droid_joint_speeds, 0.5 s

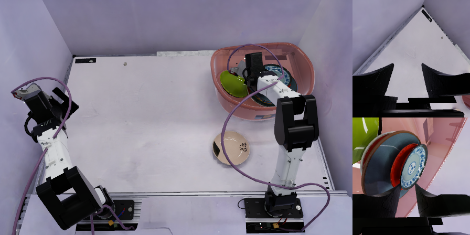R joints 7 116 84 -21 31 -55, 495 -362 113, 58 -47 -66, 51 -43 75, 40. L joints 32 71 52 -15 7 -19, 328 467 184, 76 34 -55, 57 -75 32, 82. Camera -171 20 961, 51 2 -86, 0 -100 -3

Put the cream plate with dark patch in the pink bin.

[0.01, -0.47, -0.02, -0.35, -0.33, 0.61, 0.52, 0.00, 0.00, 0.00, 0.00, 0.00, 0.00, 0.00]
